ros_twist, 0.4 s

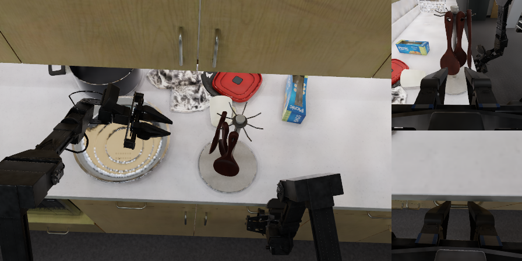R 353 -240 -90, 68 0 -74, 1 -100 1, 28. L 474 81 243, -5 -98 -20, -100 5 1, 29. Camera 59 4 1021, 47 0 -88, 4 -100 2

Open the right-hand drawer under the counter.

right_twist: {linear: {x: 0.006, y: 0.001, z: -0.024}, angular: {x: 0.00, y: 0.05, z: -0.02}}
right_gripper: {position: 0.029}
left_twist: {linear: {x: 0.000, y: 0.000, z: 0.000}, angular: {x: 0.00, y: 0.00, z: 0.00}}
left_gripper: {position: 0.029}
